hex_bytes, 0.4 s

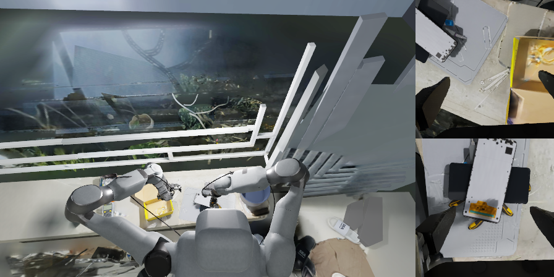R 29 1340 457, -16 98 12, 10 -11 99, 90. L -200 1301 456, 23 97 -1, -88 20 -43, 100. Camera 1470, 0 83 56, 100 -1 0

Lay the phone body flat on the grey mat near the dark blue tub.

8C77DC85C7DF7D495A1CD800800800800800800000
